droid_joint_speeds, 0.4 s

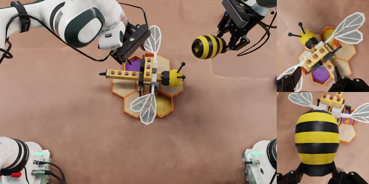R joints 12 -15 5 -133 31 110 -102, 383 -285 301, -22 42 -88, 95 30 -9, 57. L joints -65 -5 13 -122 -15 130 93, 328 36 323, -6 -32 -95, -69 70 -20, 69. Camera -89 19 1042, 36 1 -93, 0 -100 -2

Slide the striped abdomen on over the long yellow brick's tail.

[0.01, -0.01, -0.01, 0.00, 0.00, -0.02, 0.00, 0.81, -0.03, 0.25, -0.01, 0.25, 0.12, -0.20, 0.54, 0.21]
